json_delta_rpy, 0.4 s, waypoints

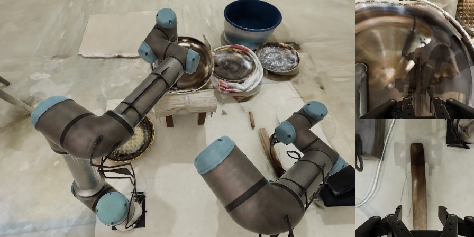R 247 -478 118, 0 0 -100, -3 100 0, 70. L 652 35 325, 30 -2 -95, -1 100 -2, 29. Camera -91 39 1000, 52 -2 -86, -7 -100 -2

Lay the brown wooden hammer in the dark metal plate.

{"right": {"position": {"x": -10.7, "y": 1.6, "z": -69.3}, "rotation": {"roll": 0.1, "pitch": 0.0, "yaw": 0.0}, "grip": 0.80}, "left": {"position": {"x": -24.4, "y": 11.8, "z": 56.5}, "rotation": {"roll": -0.2, "pitch": 0.2, "yaw": -0.2}, "grip": 0.34}}
